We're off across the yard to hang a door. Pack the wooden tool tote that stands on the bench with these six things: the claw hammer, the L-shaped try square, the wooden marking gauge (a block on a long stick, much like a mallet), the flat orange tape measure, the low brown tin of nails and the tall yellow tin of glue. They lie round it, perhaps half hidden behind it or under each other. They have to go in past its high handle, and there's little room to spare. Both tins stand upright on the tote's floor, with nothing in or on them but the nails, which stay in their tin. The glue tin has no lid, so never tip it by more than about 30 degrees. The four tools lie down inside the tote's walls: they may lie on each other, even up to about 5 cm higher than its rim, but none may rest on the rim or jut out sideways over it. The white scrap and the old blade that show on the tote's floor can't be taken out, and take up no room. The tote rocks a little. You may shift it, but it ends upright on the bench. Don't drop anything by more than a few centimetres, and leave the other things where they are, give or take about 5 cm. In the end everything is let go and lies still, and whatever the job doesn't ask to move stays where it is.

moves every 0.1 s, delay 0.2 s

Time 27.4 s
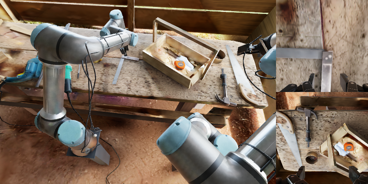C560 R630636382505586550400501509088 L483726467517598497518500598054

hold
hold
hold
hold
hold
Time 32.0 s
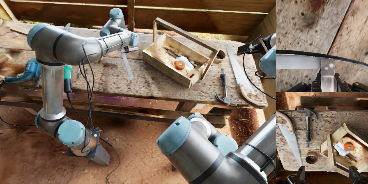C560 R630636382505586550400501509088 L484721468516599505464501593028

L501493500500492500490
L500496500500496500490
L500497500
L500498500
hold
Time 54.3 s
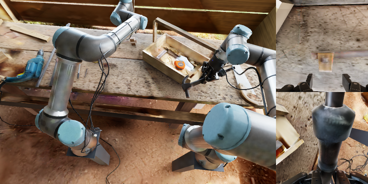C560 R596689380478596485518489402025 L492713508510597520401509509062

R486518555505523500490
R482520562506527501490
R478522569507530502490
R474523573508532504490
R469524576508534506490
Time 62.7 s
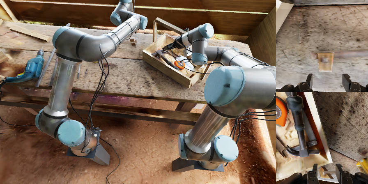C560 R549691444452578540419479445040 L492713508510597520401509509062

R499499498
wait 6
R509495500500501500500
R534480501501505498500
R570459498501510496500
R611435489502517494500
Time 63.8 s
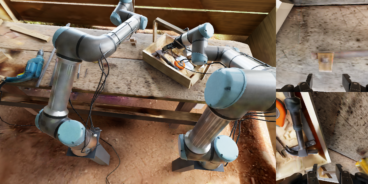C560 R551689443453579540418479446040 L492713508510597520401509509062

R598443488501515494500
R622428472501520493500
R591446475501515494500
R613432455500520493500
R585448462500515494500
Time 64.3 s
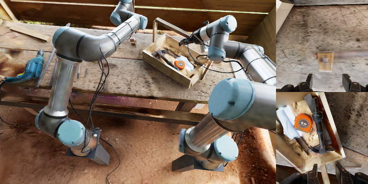C560 R579672438464581547410484459040 L492713508510597520401509509062

R604436439499520492500
R578451450499516494500
R589442426499521492500
R589440405498524492500
R570451419498520493500
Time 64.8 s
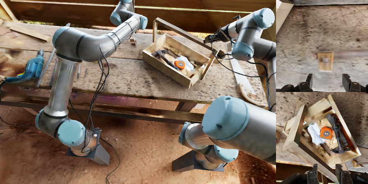C560 R607655423479583552403490477040 L492713508510597520401509509062

R563453407497521493500
R549460406497521493500
R538466410497520493500
R526474425497516495500
R516484449498511496500
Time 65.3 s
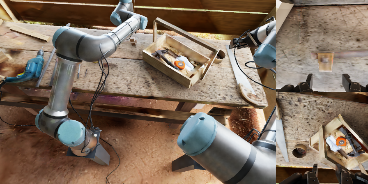C560 R626641394498585552400497499040 L492713508510597520401509509062

R508491470498506498500
R504495485499503499500
R502497493
R501498497
R501498499
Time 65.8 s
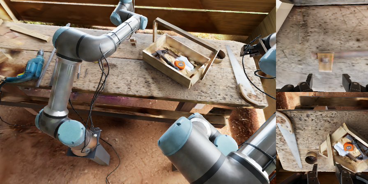C560 R629637382505587550400500509040 L492713508510597520401509509062

R501498499
hold
hold
hold
hold
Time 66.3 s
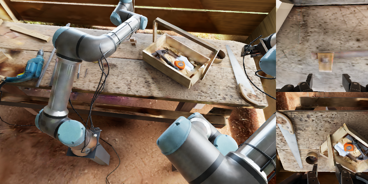C560 R630636381505587550400501509040 L492713508510597520401509509062

hold
L501506500
L502511500
L503517501
L503522500
L504525500
L504526500499501499500
L504523500
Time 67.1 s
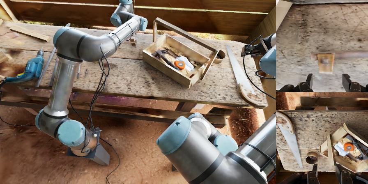C560 R630636381505587550400501509040 L493716508510597520401509509062

L504523500
L503523500
L503524500
L502519500500500500492
L501515499500500500492
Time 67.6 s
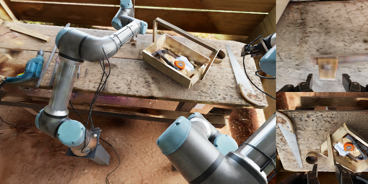C560 R630636381505587550400501509040 L494723508511597519401510510062

L501510499500500500483
L501507499500500500483
L501505499500500501460
L501504499500500501460
L501502499500500501460
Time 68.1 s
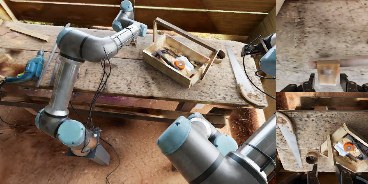C560 R630636381505587550400500509040 L494726508511597520401510510047

L500500499500500500460
L500499499500500500463
L500498499499500500463
L500492499499500500463
L500486499
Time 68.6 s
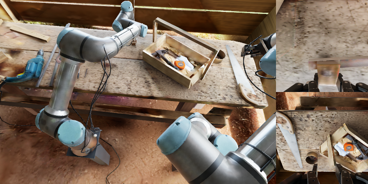C560 R630636381505587550400500509040 L494727508511597520401509510037

L500480500
L500475501
L500472501
L500474501
L499474500
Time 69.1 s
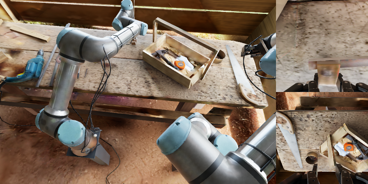C560 R630636381505587550400500509040 L494723508510598519401509510037

L498474498
L497473497
L497477497
L495477496
L494478494
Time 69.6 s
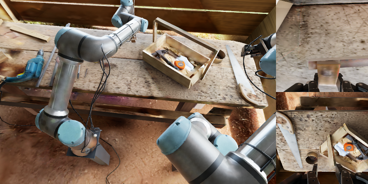C560 R630636381505587550400500509040 L494716507511598519401509510037

L492477492
L491477490
L491479491
L491479490
L490480489
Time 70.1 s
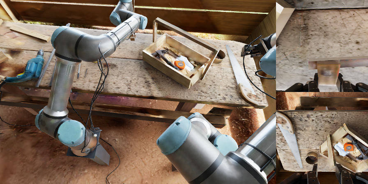C560 R630636381505587550400500509040 L492710505511598519401509510037

L489480487
L488480486
L488480486
L488482487
L488482486
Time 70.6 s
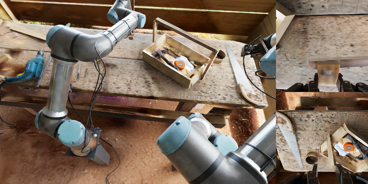C560 R630636381505587550400500509040 L489705502511598519401509510037

L487483486
L488484487
L491488490
L494491493
L496494496
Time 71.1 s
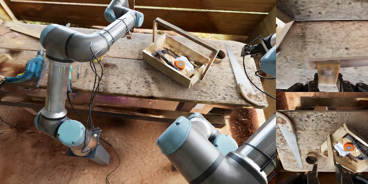C560 R630636381505587550400500509040 L485701498511598519401509510037

L498496498
L498497499
L499497500
L499498500
hold
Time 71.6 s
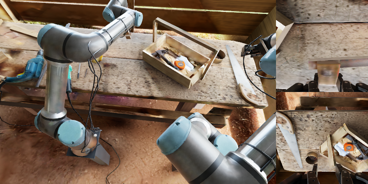C560 R630636381505587550400500509040 L484700497511598519401509510037

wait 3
L515501497500503500490
L554502485500511501490
L609504466501522502490
L602504467501521502490
L647507443501530504490
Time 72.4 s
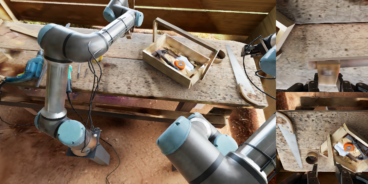C560 R630636381505587550400500509040 L491699495512598519401509514037

L615506453501524503490
L654508424501533504490
L620507438500526503490
L590506451500520503490
L618507424501527504490
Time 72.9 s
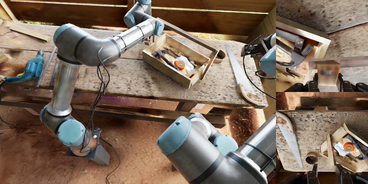C560 R630636381505587550400500509040 L530701477514598516410506542037

L592506439501521503490
L628507403501531504490
L600506421501525503490
L616507397501530503490
L586506421501523503490
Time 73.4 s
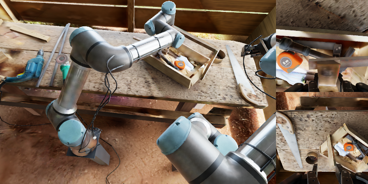C560 R630636381505587550400500509040 L562702455514598513423502564037

L588506411501524503490
L572506423501521502490
L553505442501515502490
L534504462500510501490
L518503479500505501490
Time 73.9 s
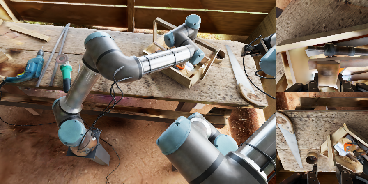C560 R630636381505587550400500509040 L587703429515598511441500581037

L509502489
L504502495
L503502497
L501502499
hold
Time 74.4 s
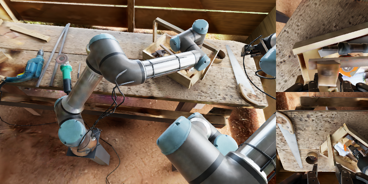C560 R630636381505587550400500509040 L591704424514598510445499583037

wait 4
L502503504
L505507508
L508510511
L509513512
L509516513
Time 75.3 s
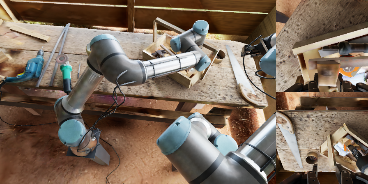C560 R630636381505587550400501509040 L592705425514598510445499583037

L507513510
L506515508
L505516506
L503519504
L502520503
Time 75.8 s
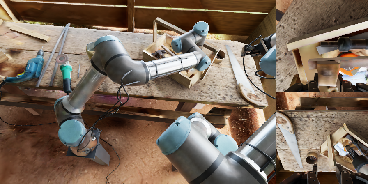C560 R630636381505587550400501509040 L594710428514598510445499583037

L501521502
L500522500
L500521500
L500517500
L500514500
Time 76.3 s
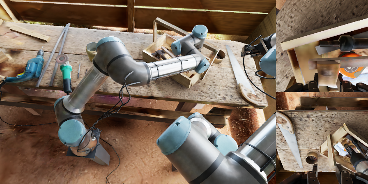C560 R630636381505587550400501509040 L595715428514598511445499583037

L500511500
L499508499500500500515
L499506499500500500515
L499504499500500500515
L500503499500501500515
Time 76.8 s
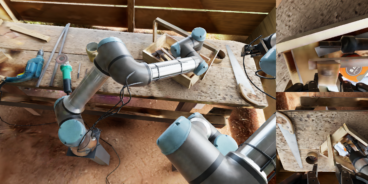C560 R630636381505587550400501509040 L595719428514598511445499583037

L500496500500501500513
L500489500
L500483500
L500480500
L500477500500500499536
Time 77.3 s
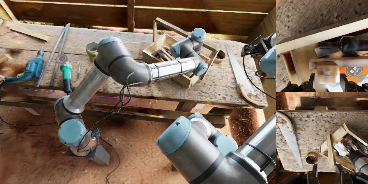C560 R630636381505587550400501509040 L594719428514598510445499584052

L500477500500500499536
L500482500500500499536
L500486500501500500536
L501491500501500500522
L501493500501500500507
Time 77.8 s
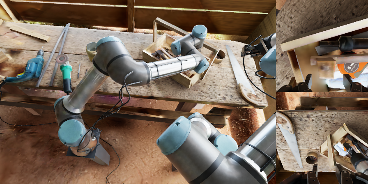C560 R630636381505587550400501509040 L594713428515598510445499584081

L501495500
L501496500
L501496500
L501497500
hold
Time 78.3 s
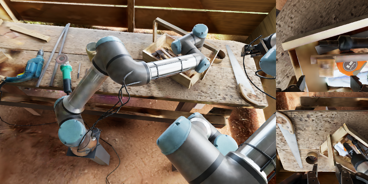C560 R630636381505587550400501509040 L594712428514598511445499584088

hold
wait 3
L495497502500499500500
L484486507500497499500
L465469515501494499500
L441450524502491498500
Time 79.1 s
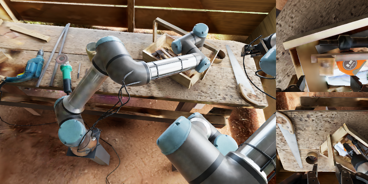C560 R630636381505587550400501509040 L594711428515598511445499584088

L415429531503488498500
L389412534504484497500
L406428526503487498500
L387420524503485497500
L415442515502489498500
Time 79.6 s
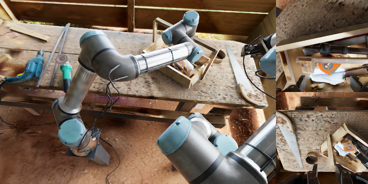C560 R630636381505587550400501509040 L573692437516597516436498577088

L390431512503486497500
L415448508503489498500
L385435503504485498500
L410451500503488498500
L379440493504484498500
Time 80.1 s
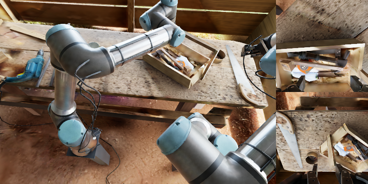C560 R630636381505587550400501509040 L544672443516596521426498568088

L406455492503488498500
L376447482505484498500
L404461484504487498500
L377455471505483498500
L405467476504487498500
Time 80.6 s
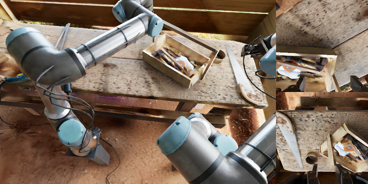C560 R630636381505587550400501509040 L512655442515595527417497556088

L381464462504484498500
L364464448505481497500
L388473454504484498500
L378476442505482498500
L377483433506481498500
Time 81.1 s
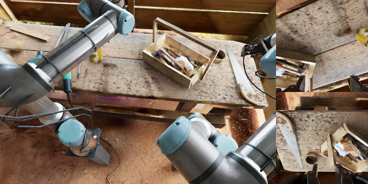C560 R630636381505587550400501509040 L476643433513593534409498541088

L403489445505484498500
L401494437505483498500
L406500434505483498500
L409504431505483499500
L417508433505484499500
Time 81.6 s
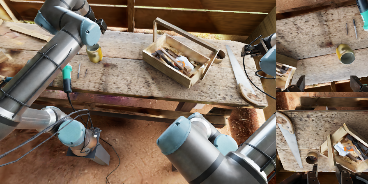C560 R630636381505587550400501509040 L444638416509591541403498524088

L432510442504487499500
L451510456503490499500
L469508472501494500500
L482506484501496500500
L491504492
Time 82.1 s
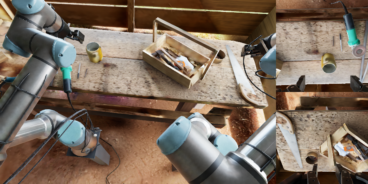C560 R630636381505587550400501509040 L422640400504589546401499511088

L495503496
L497502498
L498502499
hold
hold
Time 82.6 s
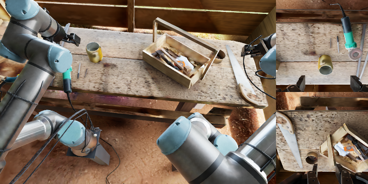C560 R630636381505587550400501509040 L420641398503588547400499509088

hold
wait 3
R500499503
R499495510500498500500
R498490521501496500500
R496483535501492499500
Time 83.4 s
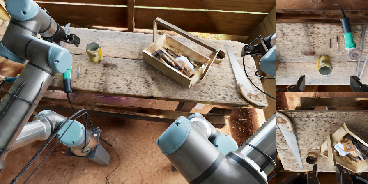C560 R630636382505587550400500509040 L419641398503588546400499508088

R492477552501489499500
R485473569501486499500
R476472588501482500500
R464474606501480500500
R447479623502477500500
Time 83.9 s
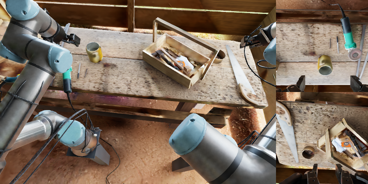C560 R628630396500586551400501498040 L419641398503589546400499508088

R454486599501482500500
R437494609502480500500
R415503618502478500500
R428505595501483500500
R401514607502480500500
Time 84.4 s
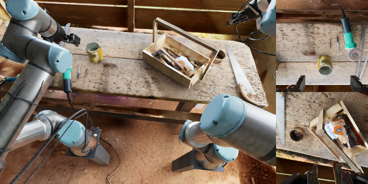C560 R612625432488585551403501475040 L419641398503588547400499509088

R422513578501485500500
R392524590501482501500
R414521567501486501500
R378534578501482501500
R402528558501486501500
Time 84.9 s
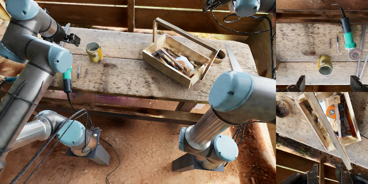C560 R589629458479585549409501459040 L419641398503588547400499509088

R363543565501482501500
R392535547501487500500
R351551549501483501500
R383541535501487501500
R344559532501483501500
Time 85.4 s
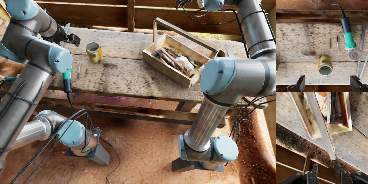C560 R555639477471584546416501445040 L419641398503588546400499509088

R378547521501487501500
R341565513501483501500
R376551506501487501500
R342568495501484501500
R379554492501488501500
